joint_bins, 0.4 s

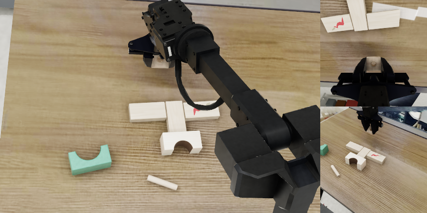R joints 16 23 7 -9 52 23, 373 85 54, 18 -8 -98, 5 100 -7, 28. Camera -8 212 738, 39 -16 -90, -6 -99 15

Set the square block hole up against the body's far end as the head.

118 143 105 152 182 92 78
